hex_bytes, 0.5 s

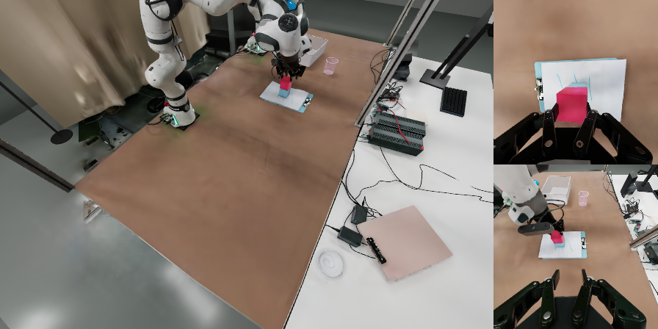R 231 589 969, 25 85 46, 87 1 -49, 52. L 261 773 1221, 15 99 -7, -85 16 50, 58. Camera 898, -1 82 57, 100 1 0

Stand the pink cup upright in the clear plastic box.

8008008008008008006798007FD7FE80B80E7FD0DF
